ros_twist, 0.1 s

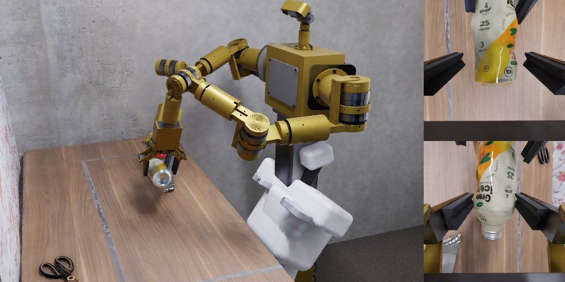R 572 81 165, 38 38 -84, 91 0 41, 65. L 576 154 164, 8 -38 -92, -100 0 -9, 90. Camera 933 1681 856, -32 -88 -34, -94 34 0

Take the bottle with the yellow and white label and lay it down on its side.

right_twist: {linear: {x: 0.000, y: 0.000, z: 0.000}, angular: {x: 0.00, y: 0.00, z: 0.00}}
right_gripper: {position: 0.054}
left_twist: {linear: {x: 0.002, y: -0.008, z: -0.013}, angular: {x: 0.00, y: 0.00, z: 0.00}}
left_gripper: {position: 0.091}
